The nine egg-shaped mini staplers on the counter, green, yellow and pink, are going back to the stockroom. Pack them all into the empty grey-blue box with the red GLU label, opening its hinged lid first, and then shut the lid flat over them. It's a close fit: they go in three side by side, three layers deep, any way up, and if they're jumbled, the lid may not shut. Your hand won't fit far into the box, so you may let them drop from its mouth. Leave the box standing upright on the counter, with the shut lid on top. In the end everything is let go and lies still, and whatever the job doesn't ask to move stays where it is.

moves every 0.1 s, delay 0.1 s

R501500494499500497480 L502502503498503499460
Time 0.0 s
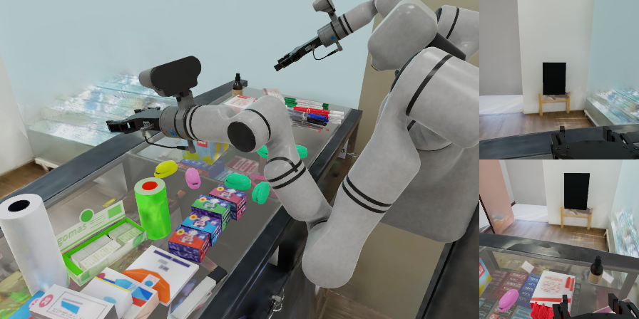C530 R530576524421558520525501597062e623572501 L442573417424525560561498579062e535593350

R502500487499499493480 L504505505496506499460
R502499477499497489488 L507508508494511498460e479487471
R504499471499497485500 L509510510492514497470e473482466
R504497468499496483500 L507512507489514498483
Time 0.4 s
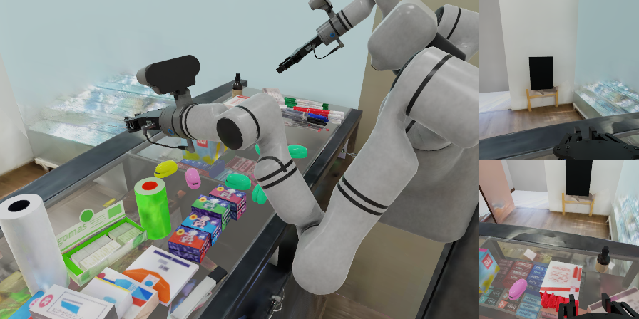C530 R531578517429568516524503597043e619565505 L445575421433531568571500570010e529590345

R504495468499496483500 L508512509489515498500
R504496468499496484500 L510511512490515497500
R504496468499496484500e475450508 L509511511490515497500
R504496467498496483500e476448504 L510510512490516497500
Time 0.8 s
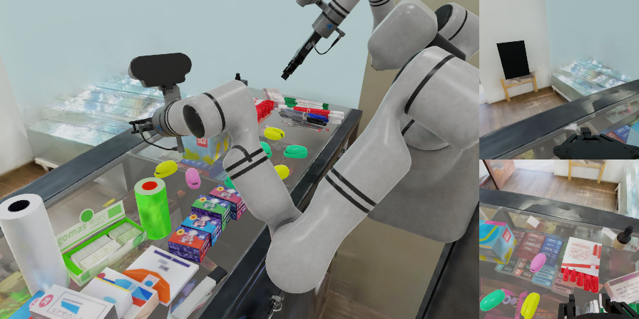C530 R534578503448585510520501598043e605548511 L450581426451544575585506552000e519582338

R504494469498497484500 L509511512491516496500
R503495469498497485500 L510510513491516497500
R503496469498496485500e470467489 L510511512490515496500
R502497475498497489500e482471491 L511510513490515496500
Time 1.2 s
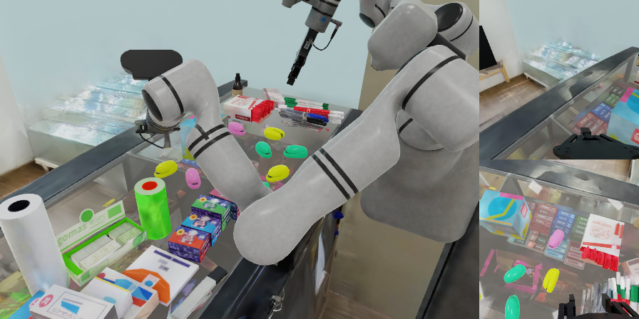C530 R536578490471595505516500599043e593532510 L454587431472557577595508529000e509572339

R500495484499498493500 L510509513491515497500
R500498492500499496500 L510508513491515497500
R500499496e505487500 L509508511492513497500
Re512485502 L507503509495509498500
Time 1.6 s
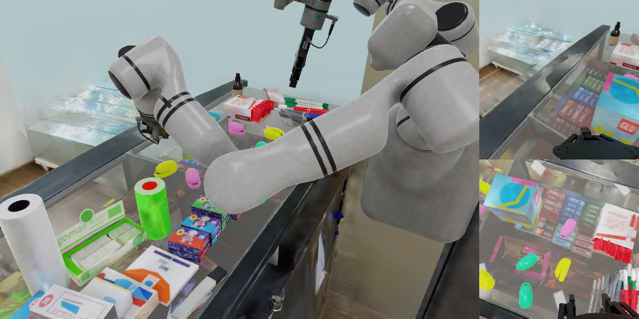C530 R537577483480598503514500599043e588525507 L459592436491568573600506506000e502561346

R499498502 L506503507496508498500
L505504506496508498500
L504503506496506498500
Re508490501 L504502506496505498500
